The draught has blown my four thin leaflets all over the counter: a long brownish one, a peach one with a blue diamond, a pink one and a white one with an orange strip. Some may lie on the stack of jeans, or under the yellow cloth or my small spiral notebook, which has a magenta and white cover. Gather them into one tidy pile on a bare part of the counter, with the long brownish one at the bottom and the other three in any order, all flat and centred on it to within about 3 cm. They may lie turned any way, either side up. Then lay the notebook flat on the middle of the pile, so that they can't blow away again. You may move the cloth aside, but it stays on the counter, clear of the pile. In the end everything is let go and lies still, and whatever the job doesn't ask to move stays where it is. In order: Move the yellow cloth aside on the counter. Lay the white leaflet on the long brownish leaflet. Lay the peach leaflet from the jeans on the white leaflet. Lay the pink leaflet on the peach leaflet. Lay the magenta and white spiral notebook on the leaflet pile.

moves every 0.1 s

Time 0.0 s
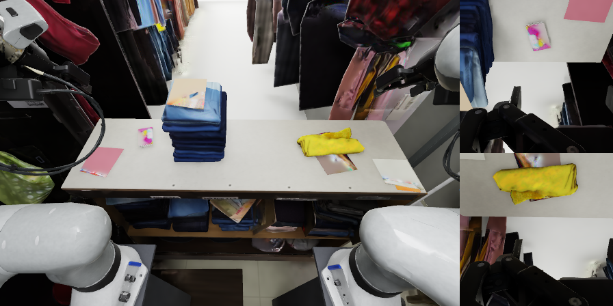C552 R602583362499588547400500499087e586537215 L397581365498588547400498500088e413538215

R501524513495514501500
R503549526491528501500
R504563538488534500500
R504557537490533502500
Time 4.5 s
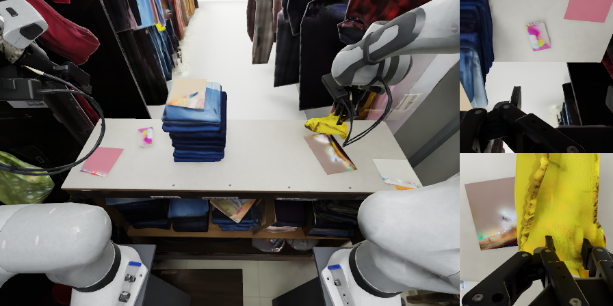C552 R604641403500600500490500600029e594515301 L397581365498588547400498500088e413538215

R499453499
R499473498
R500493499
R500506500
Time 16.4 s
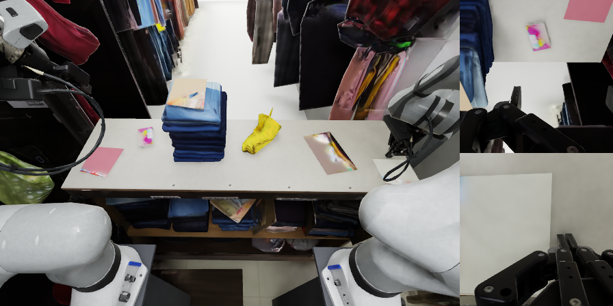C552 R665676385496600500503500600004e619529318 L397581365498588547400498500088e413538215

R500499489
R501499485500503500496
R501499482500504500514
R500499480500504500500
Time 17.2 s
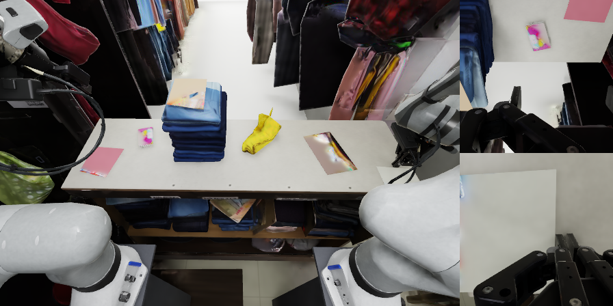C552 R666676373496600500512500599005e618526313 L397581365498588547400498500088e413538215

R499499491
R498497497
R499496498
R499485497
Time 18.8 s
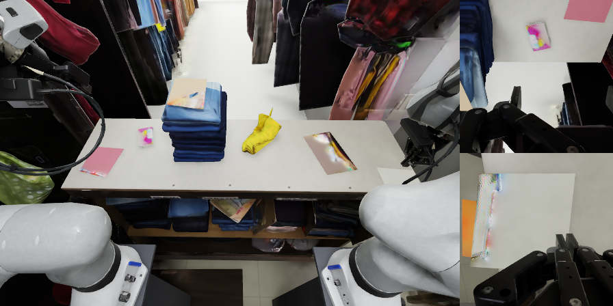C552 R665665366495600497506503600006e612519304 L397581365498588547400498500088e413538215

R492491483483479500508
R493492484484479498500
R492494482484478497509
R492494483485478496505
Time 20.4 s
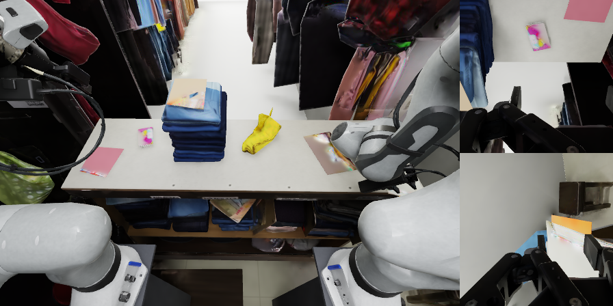C552 R651663337582552476450585513047e595518309 L397581365498588547400498500088e413538215

R491505486498479485508
R492505487499480485500
R495504490500486489505
R496503493500491493500
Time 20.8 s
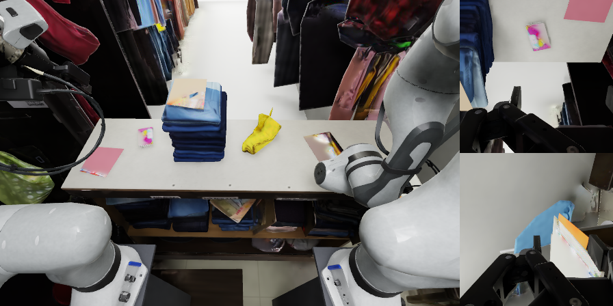C552 R648664332594535497465594501054e591522318 L397581365498588547400498500088e413538215

R499501499500496498500
hold
hold
hold
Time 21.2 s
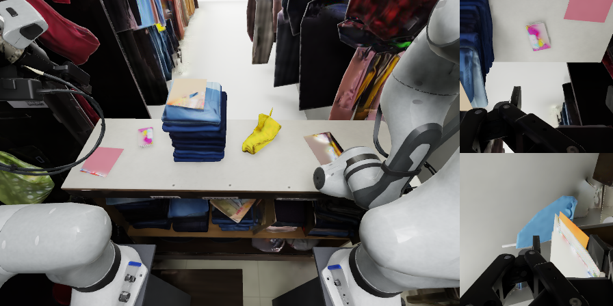C552 R648664332594534500466594500054e591524320 L397581365498588547400498500088e413538215

hold
R501514500500500500494
R503527501500500500494
R508531503500500500491
R512523505
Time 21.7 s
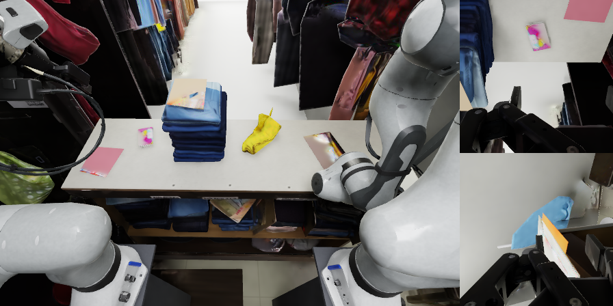C552 R650673333594534500466594500046e592531329 L397581365498588547400498500088e413538215

R517510506500500500492
R519505506
R519503506500500500487
R517502506500500500491
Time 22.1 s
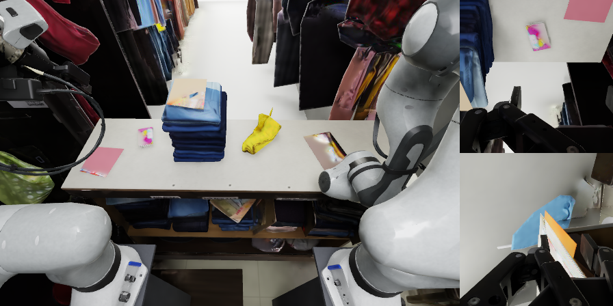C552 R657675336594534500466594500034e596533331 L397581365498588547400498500088e413538215

R509502503500500500473
R503502501500500500481
R499500500499500500471
R499499500499500500481
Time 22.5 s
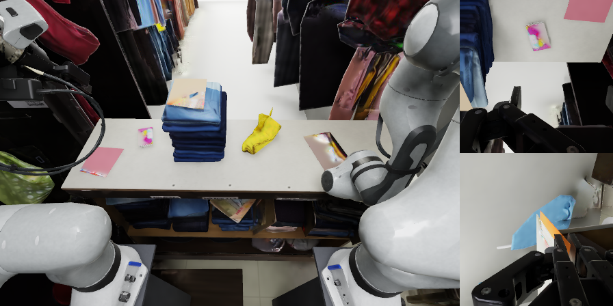C552 R659675336594534499466594500008e597533331 L397581365498588547400498500088e413538215

R499496500500500500490
R498495500500500501494
R498481499500500501494
R498468499500500501495
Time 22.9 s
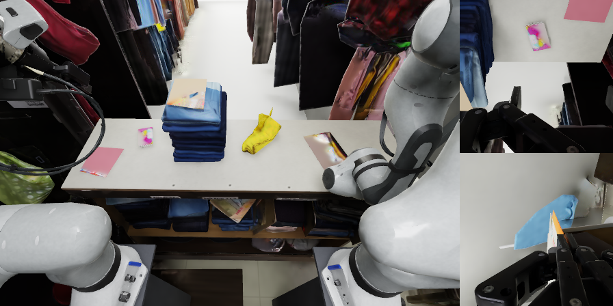C552 R659670337594534500466594500003e596528325 L397581365498588547400498500088e413538215

R498458498
R499457498
R500476498
R500494498
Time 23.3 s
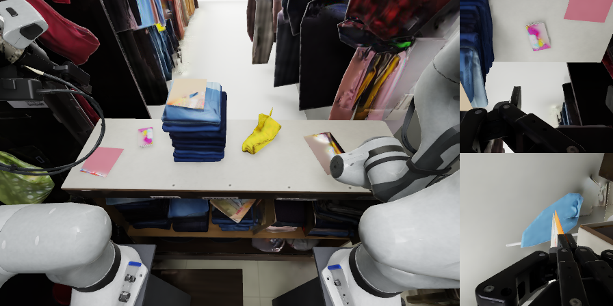C552 R658656336594535500465594500003e594517307 L397581365498588547400498500088e413538215

R500505498
R500503500
hold
hold
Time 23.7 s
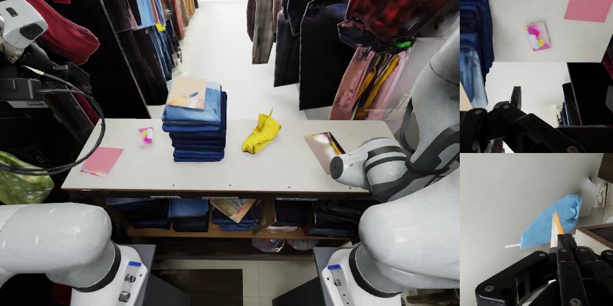C552 R659657336594535500465594500003e594518309 L397581365498588547400498500088e413538215

hold
R480500516500496499497
R459501531500492500497
R447501539500490499497
R451501536499491499497
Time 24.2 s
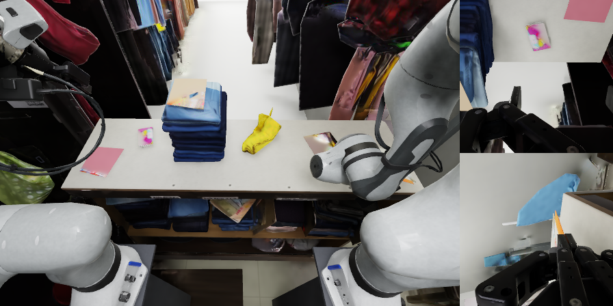C552 R642657348593534512466594496003e587518311 L397581365498588547400498500088e413538215

R455502536499492500497
R453501537500491500497
R453500536500491499497
R453502534499491500497
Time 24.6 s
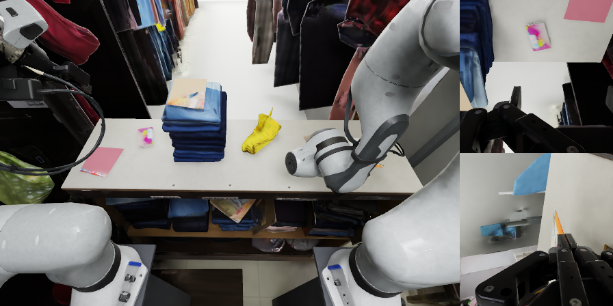C552 R622657364591534525467594491002e580521315 L397581365498588547400498500088e413538215

R457504533499492500497
R462505530500493500497
R473510522500495499497
R479514517500497500497
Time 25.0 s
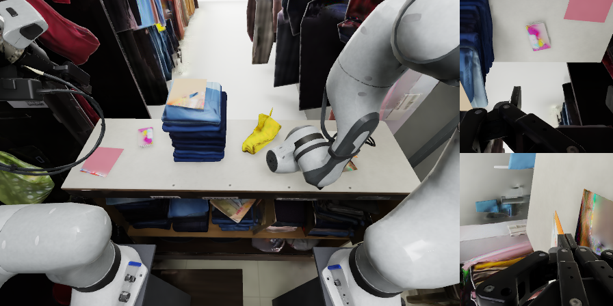C552 R607660375588534534468594488002e575525320 L397581365498588547400498500088e413538215

R490518508
R495519505
R501515502
R501511502
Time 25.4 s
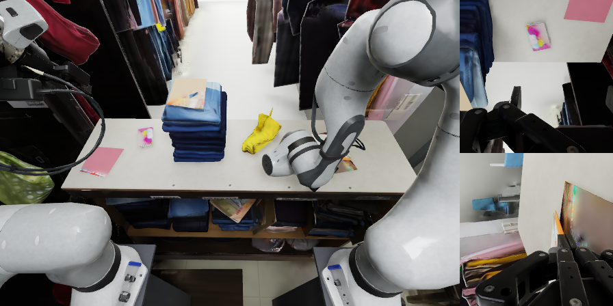C552 R605667376587535534468594488002e574530326 L397581365498588547400498500088e413538215

R500507501499499503514
R499507501497499506508
R501506501496500508519
R502504501497500508509
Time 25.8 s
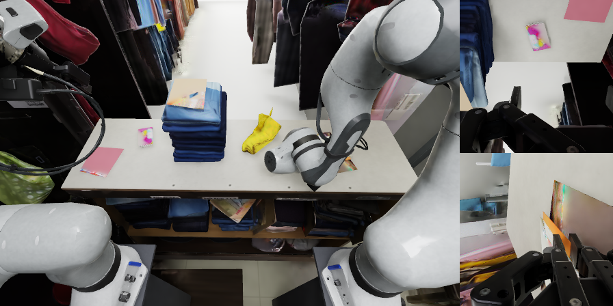C552 R605669376584543533460590484017e575529325 L397581365498588547400498500088e413538215

R496503493498500505509
R491501484
R484500477
R482498474
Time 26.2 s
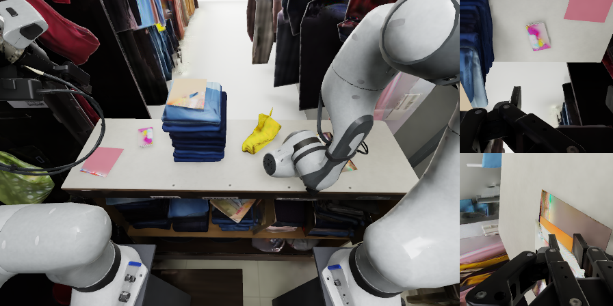C552 R600670370583546533458589483022e575526322 L397581365498588547400498500088e413538215

R483491473
R484483474
R491487485
R498495495
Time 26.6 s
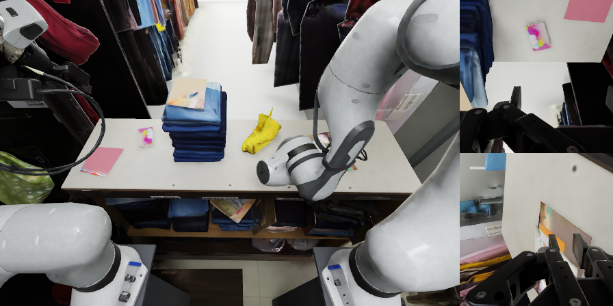C552 R595666361583545533458589483022e572523315 L397581365498588547400498500088e413538215

R503502501
R501502502
hold
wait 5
R481481502500493500500
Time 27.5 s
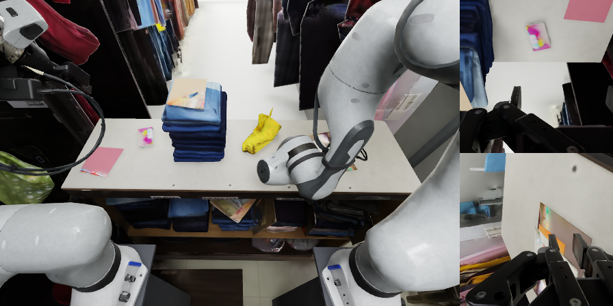C552 R594666362582546533458589482022e572522313 L397581365498588547400498500088e413538215

R461462505501486499500
R449447503502484499500
R454449500501486499500
R457454504500486499500
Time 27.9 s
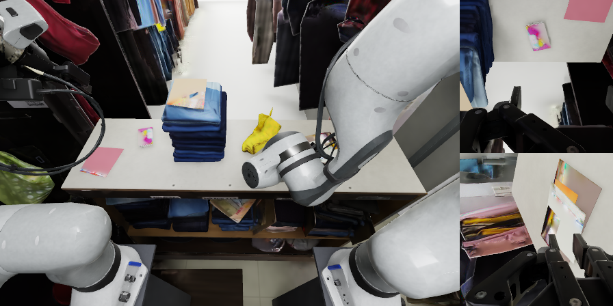C552 R574646365573544553464590474022e573514292 L397581365498588547400498500088e413538215

R457454504500485499500
R456454501500485499500
R456454501500486500500
R456455503500486500500
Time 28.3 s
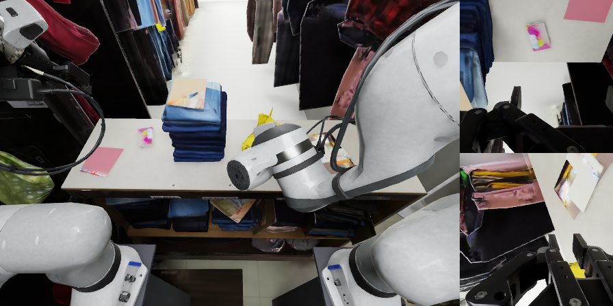C552 R557629366561543566471590468022e578511273 L397581365498588547400498500088e413538215

R456454504500486499500
R456455504500486499500
R456455503500485500500
R455459503501486500500
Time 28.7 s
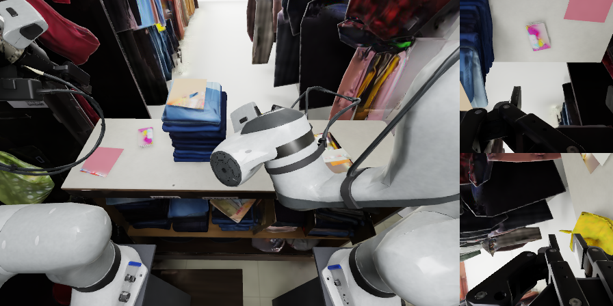C552 R534608368542542580480591463022e586512259 L397581365498588547400498500088e413538215

R456462504501486499500
R453472505502487498500
R452478506503488499500
R451489505505489499505
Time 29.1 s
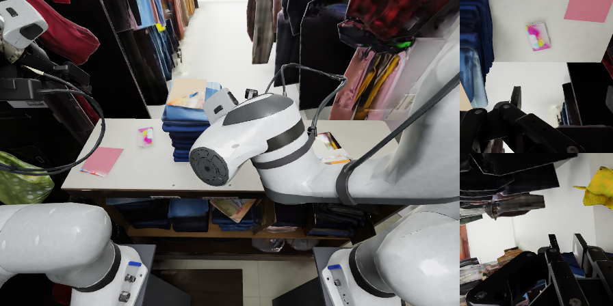C552 R514596370527539588489592463022e585512259 L397581365498588547400498500088e413538215

R449494507505490499505
R449503508507491498505
R448507507507491498500
R447512506508492499500
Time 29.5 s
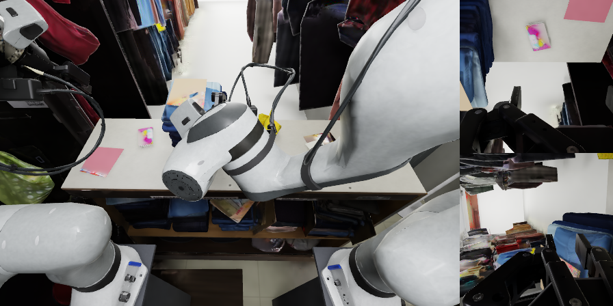C552 R492598372514530594496595470028e575512273 L397581365498588547400498500088e413538215

R447511507508492500500
R448511507508492499500
R450512507508492499500
R464507504506495500500
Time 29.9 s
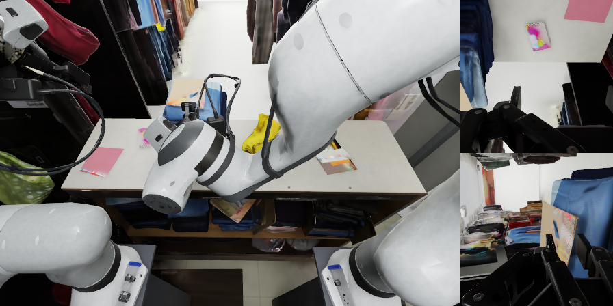C552 R471603374503520598500598480028e563516291 L397581365498588547400498500088e413538215

R476504502504497501500
R491498500
R498498499
hold
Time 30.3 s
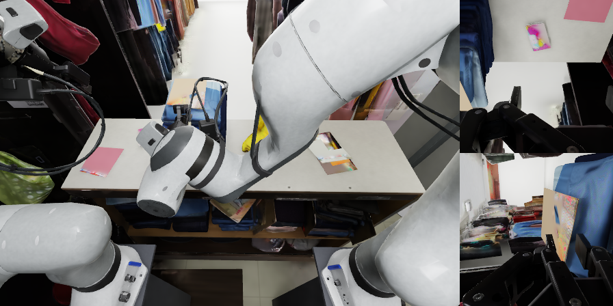C552 R466604374500517598500598483028e560518295 L397581365498588547400498500088e413538215

hold
R501507506
R501514514
R499518519500500500493
R498516519500500500493
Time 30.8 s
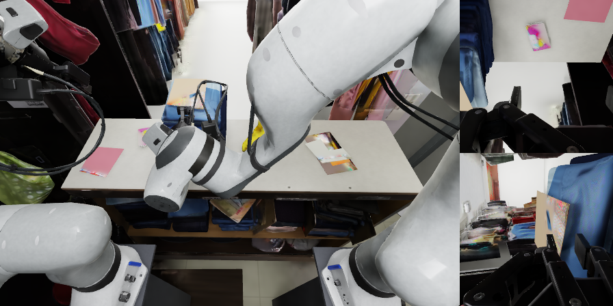C552 R467609380501517598500598483023e557520300 L397581365498588547400498500088e413538215

R498508517500499500493
R499504517
R499501517
R499500517
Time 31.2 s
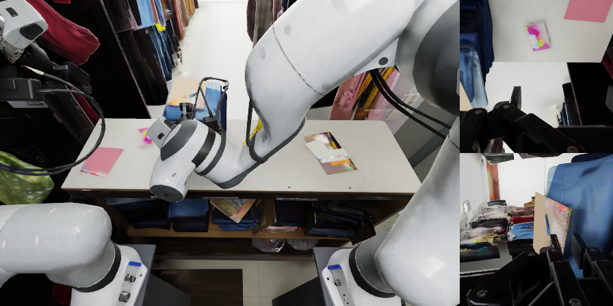C552 R467611387501517599500599483019e557522303 L397581365498588547400498500088e413538215

R499500517
R499500518
R498501511500500500489
R498501503500500500489
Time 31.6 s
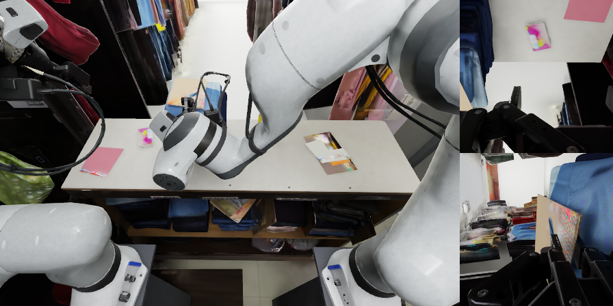C552 R467611392501517598500598483017e557523305 L397581365498588547400498500088e413538215

R498500499500500500483
R500498500500500500492
R500495500500500500493
R500495499499500499495
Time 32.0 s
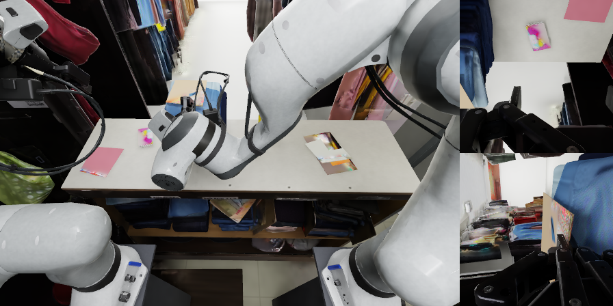C552 R467609392501516599500599484004e557522304 L397581365498588547400498500088e413538215

R500483499
R500473499
R501468500
R501469500
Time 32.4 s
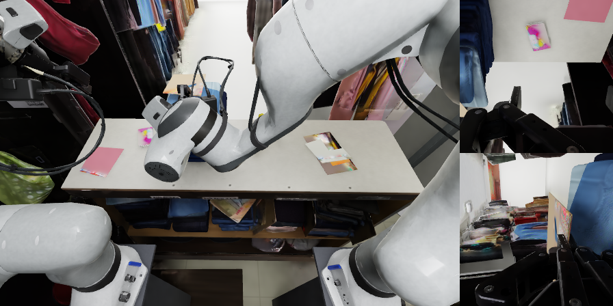C552 R467599392501517599500599483003e560519300 L397581365498588547400498500088e413538215

R501484500
R500495500
hold
hold
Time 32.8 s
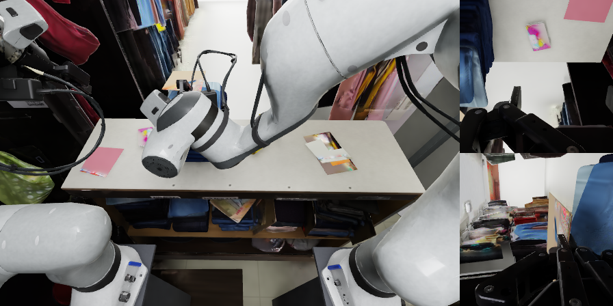C552 R467596392501518598500598482003e562518297 L397581365498588547400498500088e413538215

hold
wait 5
R528500497499504500497
R557500494498509500497
R574499489497511501497
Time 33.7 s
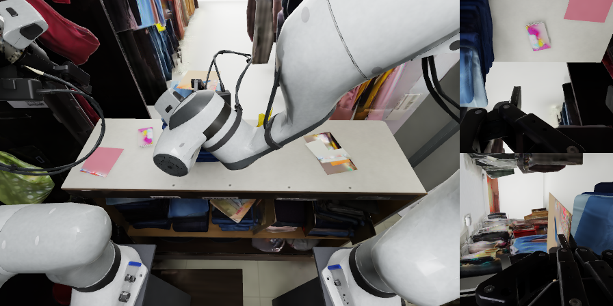C552 R482596391510519598499598481003e566515291 L397581365498588547400498500088e413538215

R568498487497511501497
R566500490497511501497
R566501492497511501497
R567502491497510501497
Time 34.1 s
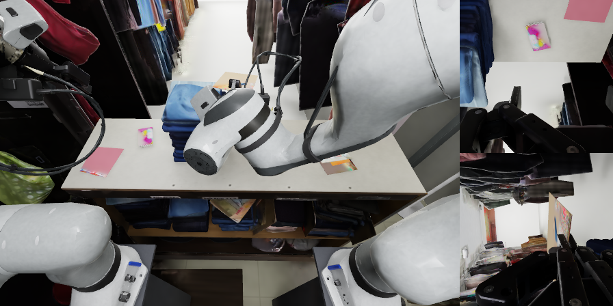C552 R510596388525522594494597478003e575511275 L397581365498588547400498500088e413538215

R567503490497511501497
R563512490497511501497
R559518491497511501497
R554531492497511501497
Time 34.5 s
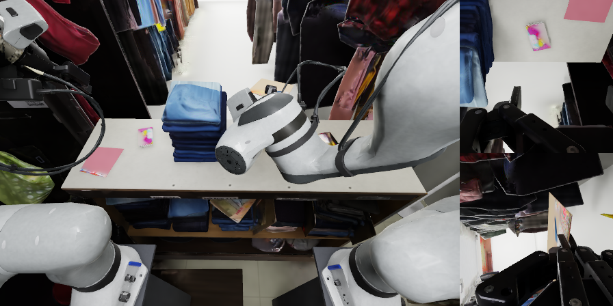C552 R536602385540526588490597476002e580511266 L397581365498588547400498500088e413538215

R551537493498512502497
R549543494498512502497
R547545495498512501497
R547545495499512501497
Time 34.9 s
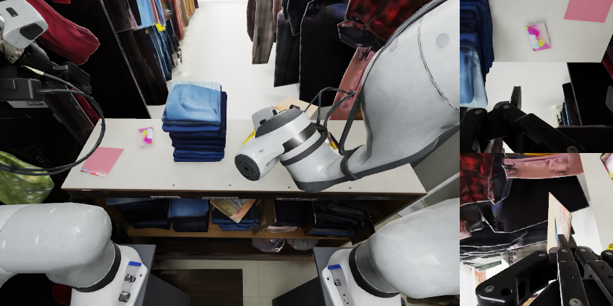C552 R557620382555529578484596476002e578511275 L397581365498588547400498500088e413538215

R547545494499512501497
R547546494499511502497
R547545495499511502497
R548545495499512501497
